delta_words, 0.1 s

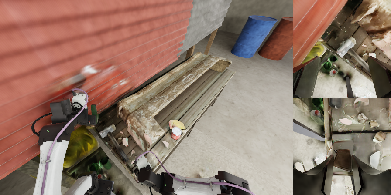R -25 821 182, -56 63 54, 71 3 70, 33. L -306 546 391, 8 53 84, 100 0 -10, 87. Camera 869, 1 71 70, 100 -1 0

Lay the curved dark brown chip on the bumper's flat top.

R up 1 away 2 tipaway 1 cw 1 close 4 L right 0
